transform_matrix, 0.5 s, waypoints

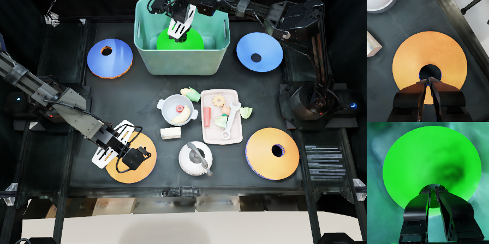R 244 16 104, 5 11 -99, 90 -44 0, 6. L -186 203 90, -9 -13 -99, -82 58 0, 0. Camera -318 18 814, 31 -1 -95, -1 -100 1
right matrix: 0.434 0.899 0.054 0.244 0.893 -0.438 0.106 0.016 0.119 0.002 -0.993 0.104; gripper: 0.006
left matrix: -0.570 -0.816 -0.092 -0.186 -0.805 0.578 -0.133 0.203 0.161 -0.002 -0.987 0.090; gripper: 0.000

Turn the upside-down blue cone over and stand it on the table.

right matrix: 0.436 0.898 0.061 0.240 0.891 -0.440 0.112 0.016 0.127 0.006 -0.992 0.101; gripper: 0.000
left matrix: -0.577 -0.813 -0.081 -0.185 -0.804 0.582 -0.121 0.204 0.146 -0.004 -0.989 0.083
